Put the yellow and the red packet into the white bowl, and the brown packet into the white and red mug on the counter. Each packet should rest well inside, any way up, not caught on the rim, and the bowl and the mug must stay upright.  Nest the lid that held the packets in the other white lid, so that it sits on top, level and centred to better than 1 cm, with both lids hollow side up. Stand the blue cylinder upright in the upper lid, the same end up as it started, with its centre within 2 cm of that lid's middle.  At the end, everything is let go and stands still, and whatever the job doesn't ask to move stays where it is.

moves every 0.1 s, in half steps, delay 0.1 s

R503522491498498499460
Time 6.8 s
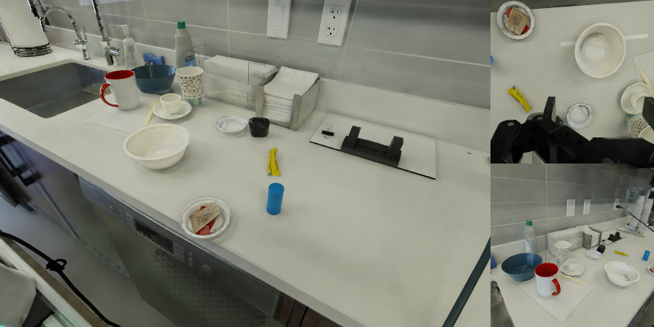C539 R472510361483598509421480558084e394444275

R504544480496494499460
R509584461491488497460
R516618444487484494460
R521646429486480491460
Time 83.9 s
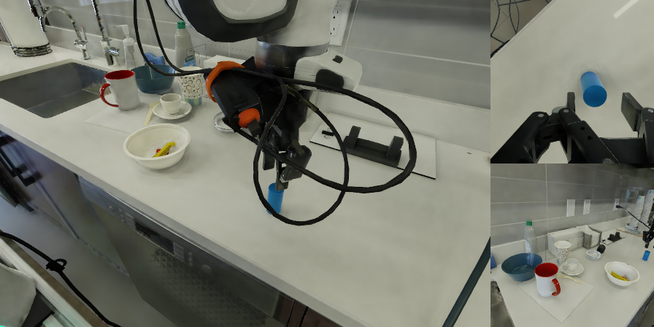C539 R511578335499600499468501595048e419446301

R511580506
R513554506
R514532509
R513518511505498497500
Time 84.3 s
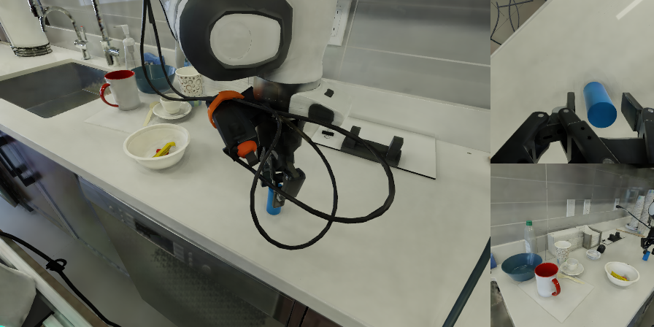C539 R511587334498600497469502595048e423448306

R513512513505498497500
R513512513505498497500
R513512511505496497500
R512512508
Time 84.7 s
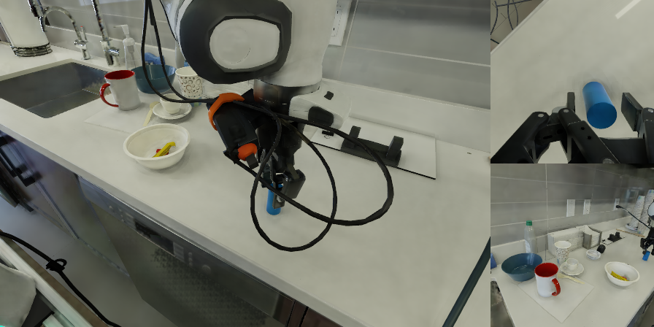C539 R511587335499600499468501595048e424448307

R509510503
R509506499
R507502498
R506498500
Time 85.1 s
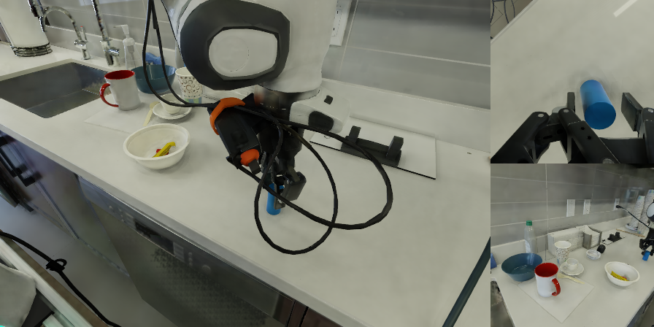C539 R512589336499600500467500594048e425449308

R504496501
hold
hold
hold
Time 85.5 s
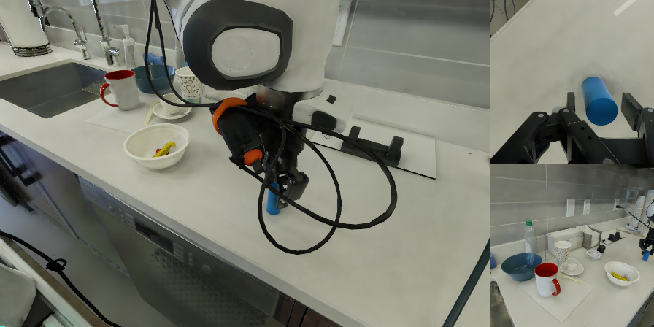C539 R513588336500600500467500594048e425449308

hold
hold
R496500499500502500460
R496500499500502500460
R496500499500502500460
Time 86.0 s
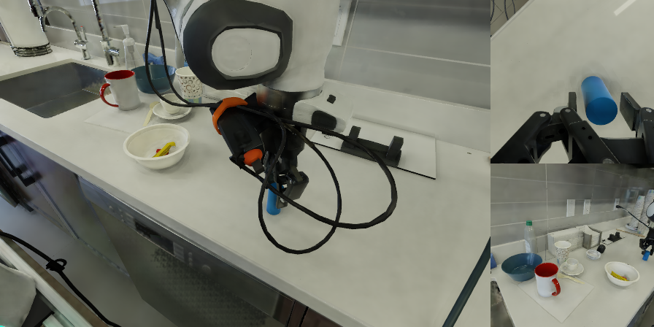C539 R513588336500600500467500594033e425449308

R496500499500502500464
R496500499500502500471
R496500499500502500471
R496500499500502500471
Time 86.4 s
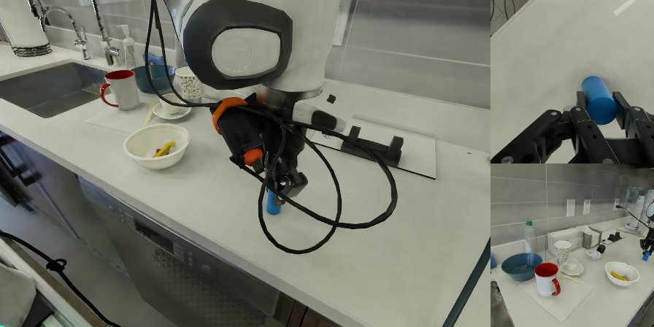C539 R513588336500600500467500594030e425449308

hold
hold
hold
hold
hold
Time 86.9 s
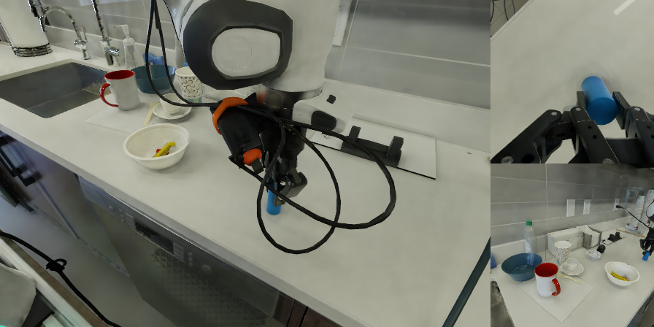C539 R512588336500600500468500595030e424449307

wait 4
R495480509
R492462518
R480452561
R469444599
R461450637
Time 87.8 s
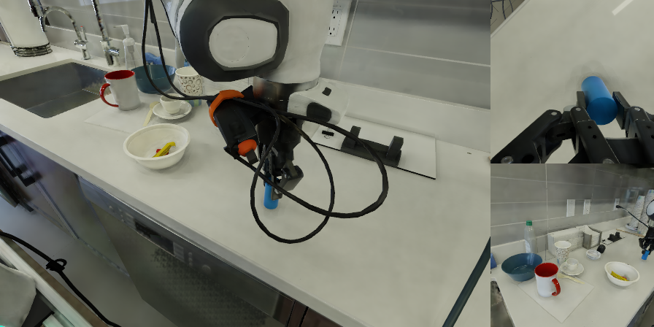C539 R510585342500600500469500595030e422448307

R456458658
R460466666
R464472667
R469476665
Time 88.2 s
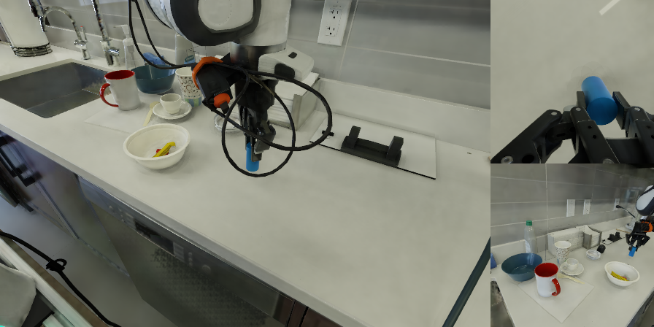C539 R500579366500600502468498595030e419448309

R473482666494498500490
R474488668494498500490
R475492671494500500490
R476494669494500500490
